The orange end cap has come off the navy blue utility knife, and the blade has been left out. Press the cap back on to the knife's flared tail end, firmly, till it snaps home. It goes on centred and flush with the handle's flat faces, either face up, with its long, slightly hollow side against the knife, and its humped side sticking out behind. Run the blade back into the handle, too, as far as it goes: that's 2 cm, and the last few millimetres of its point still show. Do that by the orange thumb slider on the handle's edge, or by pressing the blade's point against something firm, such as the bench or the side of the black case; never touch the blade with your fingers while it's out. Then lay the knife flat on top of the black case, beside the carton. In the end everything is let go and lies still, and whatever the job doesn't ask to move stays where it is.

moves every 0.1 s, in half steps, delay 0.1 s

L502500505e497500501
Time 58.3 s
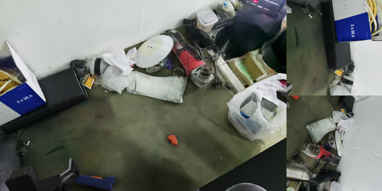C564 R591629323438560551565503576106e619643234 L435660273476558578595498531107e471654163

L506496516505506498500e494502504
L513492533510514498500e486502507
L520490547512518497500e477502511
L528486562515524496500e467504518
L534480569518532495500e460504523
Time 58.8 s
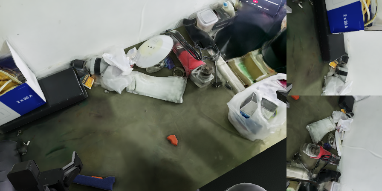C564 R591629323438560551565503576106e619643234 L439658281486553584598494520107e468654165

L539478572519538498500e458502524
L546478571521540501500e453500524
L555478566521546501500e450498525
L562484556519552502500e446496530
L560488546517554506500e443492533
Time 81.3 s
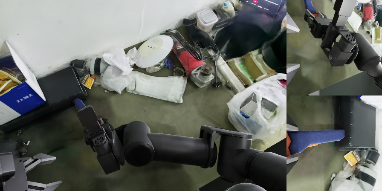C564 R457690310466572561587499549044e560650273 L444648265565571528540500408056e404587167

R502488496
R505482489
R507456486
R509434486
R496424505e491482529
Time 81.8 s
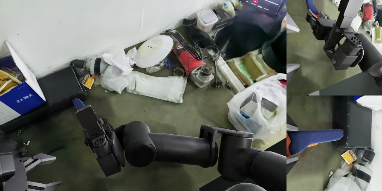C564 R458683308467571561587499549044e561649274 L444648265565571528540500408056e404587167

R489428519e484476539
R491456518
R497484507
hold
hold
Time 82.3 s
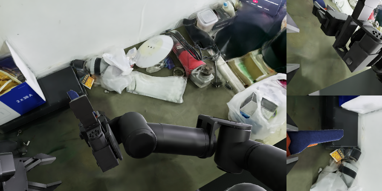C564 R457672310466571562587499549044e559646279 L444648265565571528540500408056e404587167

R494502508500496500490
R487502518500492500490
R484502528500492500490
R484500528500494500490
R485500526500494500490e496474536
R483500527500492500490e496472540
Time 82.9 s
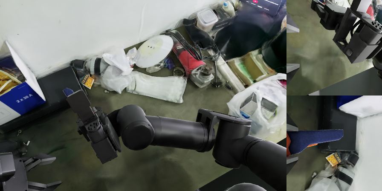C564 R453673314461572558584501555044e557643283 L444648265565571528540500408056e404587167

R485500533503492499490
R484500528503492499490
R484502525501492498490
R484502525500492500490
R486500520500494500490e497474530
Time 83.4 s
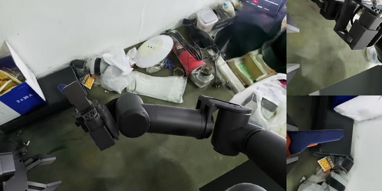C564 R449673320458571556580500560044e556638289 L444648265565571528540500408056e404587167

R488500521500494500490e496470531
R484500528503492499490
R484500530502492501490
R484500528502492501490
R485500526501492498490
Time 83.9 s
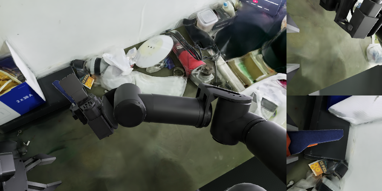C564 R445674326454571553576500565044e554632294 L444648265565571528540500408056e404587167

R485500526501492498490
R486498520500494500490e491472520
R486500520500494500490e492472521
R485500526503492499490
R485500526502494501490
